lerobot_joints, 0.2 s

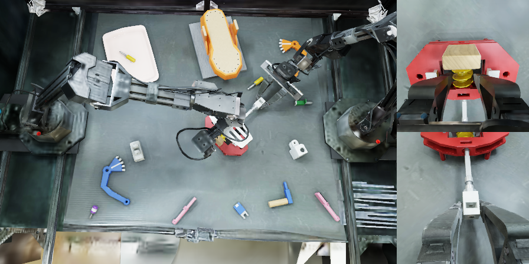R joints -53 15 50 -108 -65 26, 79 -171 32, -58 63 -51, 72 69 2, 20. L joints -3 39 -26 1 75 133, -21 -68 43, 2 -1 -100, 74 67 1, 30. Camera -284 22 937, 28 0 -96, 2 -100 1
{"right_j1.pos": -52.9, "right_j2.pos": 14.5, "right_j3.pos": 49.7, "right_j4.pos": -107.9, "right_j5.pos": -65.0, "right_j6.pos": 26.1, "right_grip.pos": 29, "left_j1.pos": -2.7, "left_j2.pos": 39.0, "left_j3.pos": -26.2, "left_j4.pos": 1.4, "left_j5.pos": 74.6, "left_j6.pos": 133.4, "left_grip.pos": 44}

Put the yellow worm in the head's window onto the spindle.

{"right_j1.pos": -51.1, "right_j2.pos": 14.3, "right_j3.pos": 49.9, "right_j4.pos": -106.4, "right_j5.pos": -64.4, "right_j6.pos": 26.5, "right_grip.pos": 0, "left_j1.pos": -2.7, "left_j2.pos": 39.0, "left_j3.pos": -26.2, "left_j4.pos": 1.4, "left_j5.pos": 74.6, "left_j6.pos": 133.4, "left_grip.pos": 0}
